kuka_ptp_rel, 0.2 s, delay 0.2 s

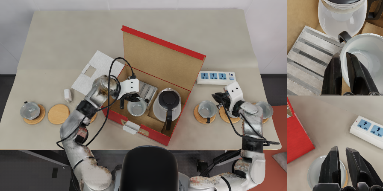R joints -35 -64 6 17 37 37 51, 368 -247 128, 66 50 -56, 60 -80 -1, 10. L joints -71 51 -51 20 -31 28 -69, 340 55 117, 6 -68 -73, -100 -6 -3, 8. Camera -6 5 876, 43 4 -90, 6 -100 -1

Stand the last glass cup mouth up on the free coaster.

R: PTP_REL {A1 -2.63, A2 0.99, A3 -1.83, A4 0.55, A5 1.38, A6 -0.34, A7 0.01}
R: GRIP(0.0)
L: PTP_REL {A1 0.16, A2 2.21, A3 3.37, A4 -4.60, A5 -3.41, A6 6.83, A7 5.49}
L: GRIP(0.0)
